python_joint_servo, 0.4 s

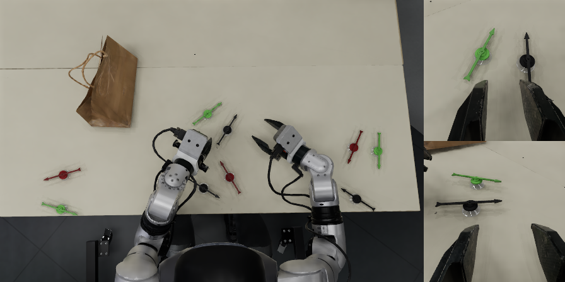R joints -15 -32 1 -1 16 18 49, 320 -121 49, 61 71 -36, 77 -63 5, 47. L joints -26 4 -15 -41 -3 90 -8, 299 27 67, 70 -39 -60, -49 -87 -1, 27. Camera 149 7 860, 18 0 -98, -2 -100 0
right.servo_j([-0.263, -0.556, 0.018, -0.010, 0.280, 0.307, 0.862])
right.gripper.move(0.047)
left.servo_j([-0.451, 0.074, -0.269, -0.711, -0.048, 1.575, -0.146])
left.gripper.move(0.027)

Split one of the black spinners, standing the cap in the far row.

right.servo_j([-0.580, -0.694, 0.230, 0.232, 0.255, 0.239, 1.323])
right.gripper.move(0.046)
left.servo_j([-0.848, 0.092, -0.247, -0.050, -1.605, 1.592, 1.275])
left.gripper.move(0.026)
